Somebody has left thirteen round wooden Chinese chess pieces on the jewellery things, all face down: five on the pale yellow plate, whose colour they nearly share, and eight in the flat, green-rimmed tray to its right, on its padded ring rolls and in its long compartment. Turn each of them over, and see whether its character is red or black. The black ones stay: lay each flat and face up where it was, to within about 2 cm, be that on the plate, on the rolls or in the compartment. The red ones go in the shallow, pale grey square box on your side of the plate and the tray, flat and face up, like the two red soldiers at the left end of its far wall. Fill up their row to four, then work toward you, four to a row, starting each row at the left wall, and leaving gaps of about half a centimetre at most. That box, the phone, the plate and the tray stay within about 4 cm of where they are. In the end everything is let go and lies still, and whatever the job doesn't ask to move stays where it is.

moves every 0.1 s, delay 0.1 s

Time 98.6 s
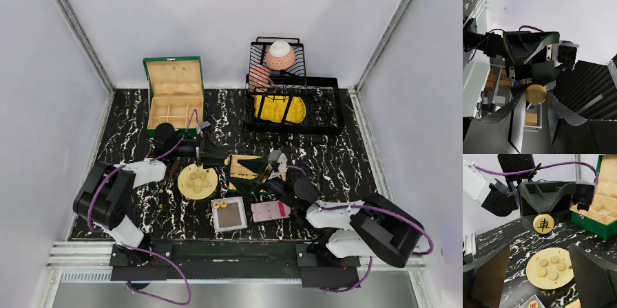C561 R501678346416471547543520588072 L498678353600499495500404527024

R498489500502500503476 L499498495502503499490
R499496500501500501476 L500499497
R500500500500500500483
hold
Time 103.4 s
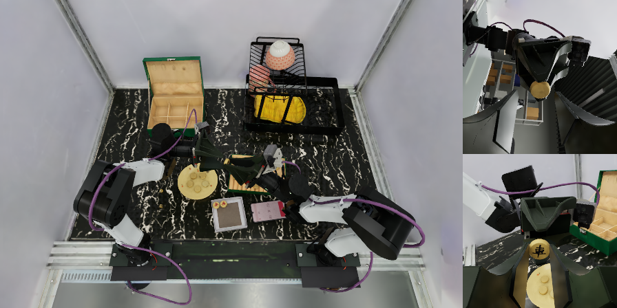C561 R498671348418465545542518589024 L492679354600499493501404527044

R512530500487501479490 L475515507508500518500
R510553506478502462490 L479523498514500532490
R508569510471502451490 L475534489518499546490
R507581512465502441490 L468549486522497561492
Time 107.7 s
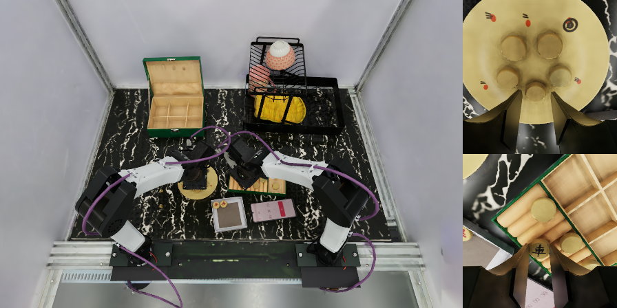C561 R511728354471592525567501574025 L468732354503593536600498498035

R494500506502500502490 L499503501
R494500505 L499503500
R495500505 L499503500
R496499504 L499503500
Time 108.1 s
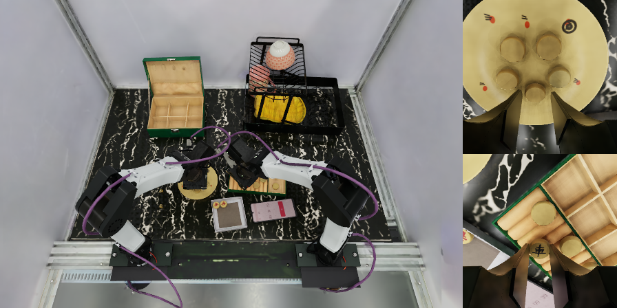C561 R510728355470592526567501574025 L468732354503593536600498498035

R497499503
R498500502
R498499502
R498499502
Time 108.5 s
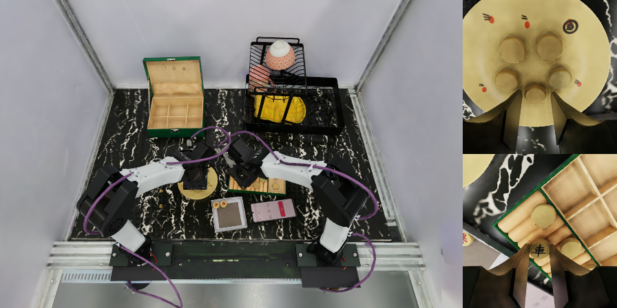C561 R509728355470592527567501574025 L468732354503593536600498498035

R498499502
R499499502
R499499501
hold
R499499501501500500514 L500500499499500500481
R499499501500500500507 L500500499499500500481
R499499501500500500505 L500500499500500500487
L500500499500500500492
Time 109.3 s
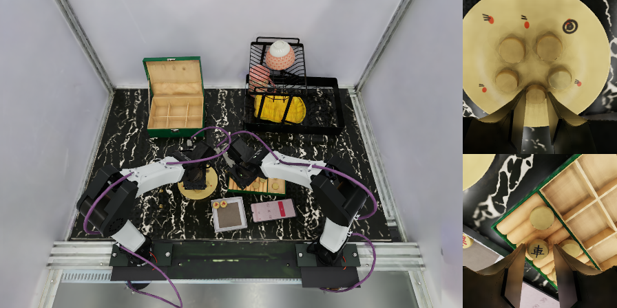C561 R509728356470591527567501574031 L468732354503593536600498498024

L500499499500500500492
L500500499500500500492
hold
R501491499 L500492499
R501483499 L500484499
R501471499 L500471500
R502462498 L500459500
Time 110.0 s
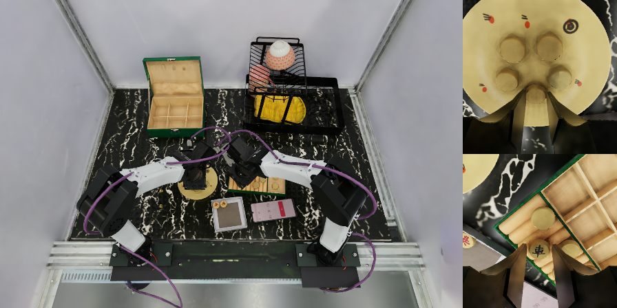C561 R508726356470591527567501574031 L467732353501594534600499498024

R503461495502500504500 L505455503500500494490
R505463492505500509500 L507458503499500489490
R505457488511499521500 L511460500494501478490
R504453484516498531500 L515458499489503469490
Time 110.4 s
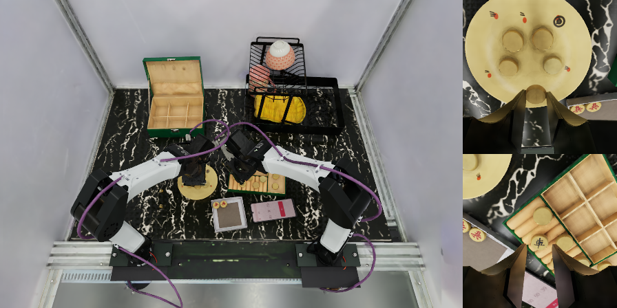C561 R508716356464588530567502574031 L469722354509594532600492498024

R500446483522497543540 L524446500486505455490
R492436488528496552540 L534435500484507445490
R487429492531496559528 L540428497483509438490
R483423492533495561500 L544424493482510434490
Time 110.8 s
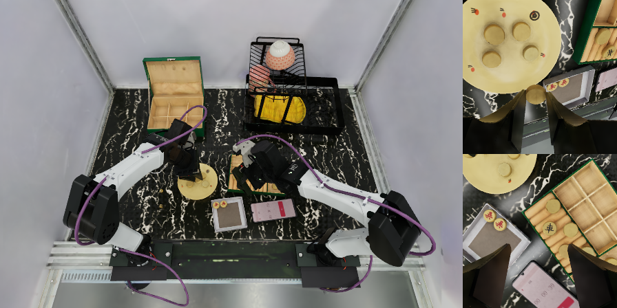C561 R511704349433559545562512577071 L472711356547586518587452505024

R482419492534495562500 L546422491481511431490
R484415490534494562500 L545420493481511430490
R482419493531495556500 L542423495482510433490
R480423494529495552500 L536426494483509437490
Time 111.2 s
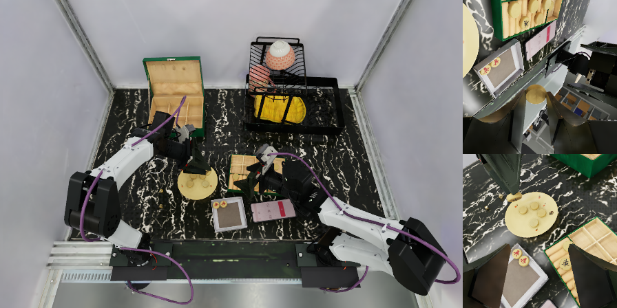C561 R506690348415510552552519583071 L484695355589546503545412515024

R477437497524496541500 L532435492487509449490
R476449498519497532500 L531438492492509458490
R483457496514498524500 L530446489497508468490
R494460498511500518500 L531455482498509475490
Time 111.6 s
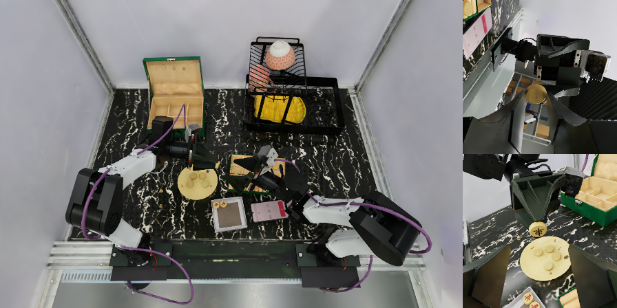C561 R496685349413483547544520588071 L491687357599515500514404525024

R501460500509502515500 L525462479499508481490
R502468500507502511500 L518467481501507485490
R503479499504501508500 L509472487503505489490
R502484499503501506500 L502478496504502493490
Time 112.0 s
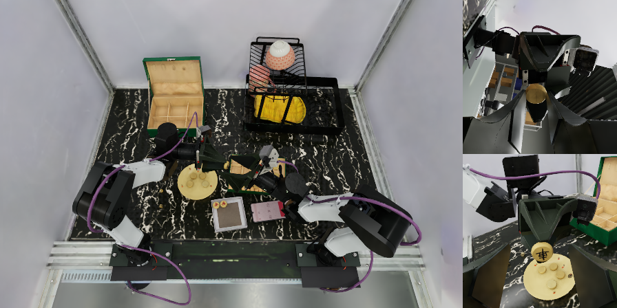C561 R496678349416473546543518589071 L498681352600501493503404528024

R502486499502501505500 L500486498503501496490
R502487499502501505500 L500491498
R502488499502501504500 L500494498
R501490498501500504500 L500496498
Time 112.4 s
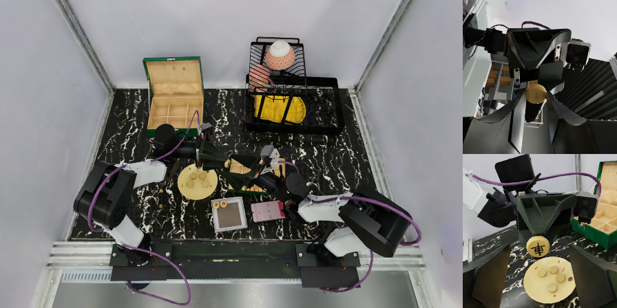C561 R496677349417470546543519589071 L498678351600498493500404527024

R501493499501500502476 L500497499
R501495499501500502476
R501497499501500501483
R501497499
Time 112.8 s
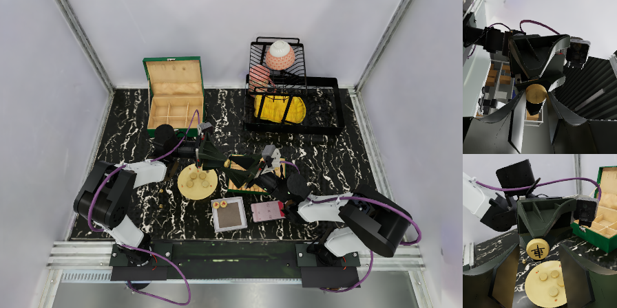C561 R496675349417468546542519589047 L498677351600498493500404526024

hold
hold
hold
hold
